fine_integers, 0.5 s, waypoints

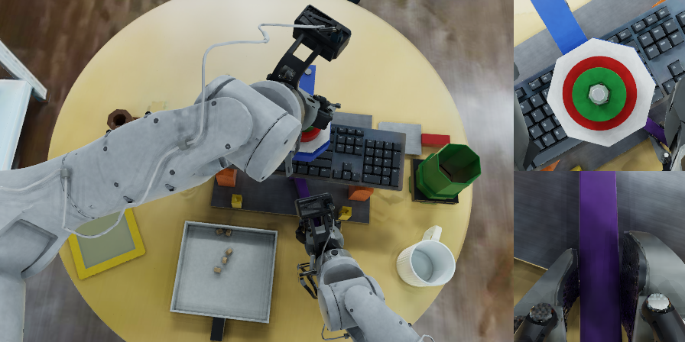R 436 -63 32, 76 31 -57, 38 -93 0, 22. L 546 -13 344, 62 -31 -72, -47 -88 -2, 70. Camera 221 22 918, 31 5 -95, 16 -99 0
43642,-6292,3157,-25904,-5090,-13487,2162,54639,-1310,34395,26881,-6751,10866,7030

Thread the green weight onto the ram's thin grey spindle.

44895,-5709,3155,-25906,-5049,-13442,0,54627,-1322,34401,26888,-6733,10888,7048
